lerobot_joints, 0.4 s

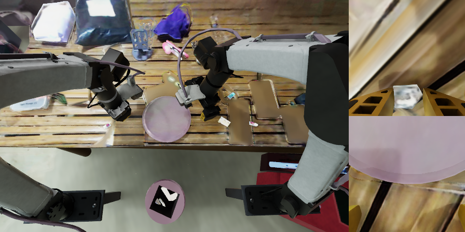R joints 27 120 79 -49 -19 -87, 311 -88 485, -15 30 -94, 91 41 -1, 93. L joints -24 108 63 -45 1 22, 292 181 482, 0 0 -100, -72 -69 0, 27. Camera 49 1 1037, 37 -2 -93, -3 -100 1
{"right_j1.pos": 27.1, "right_j2.pos": 120.1, "right_j3.pos": 79.0, "right_j4.pos": -48.9, "right_j5.pos": -19.3, "right_j6.pos": -87.1, "right_grip.pos": 99, "left_j1.pos": -24.0, "left_j2.pos": 108.5, "left_j3.pos": 63.5, "left_j4.pos": -45.2, "left_j5.pos": 0.7, "left_j6.pos": 22.4, "left_grip.pos": 28}

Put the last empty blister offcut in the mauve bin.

{"right_j1.pos": 27.1, "right_j2.pos": 120.1, "right_j3.pos": 79.0, "right_j4.pos": -48.9, "right_j5.pos": -19.3, "right_j6.pos": -87.1, "right_grip.pos": 100, "left_j1.pos": -24.0, "left_j2.pos": 105.3, "left_j3.pos": 70.2, "left_j4.pos": -56.0, "left_j5.pos": 0.6, "left_j6.pos": 22.4, "left_grip.pos": 26}
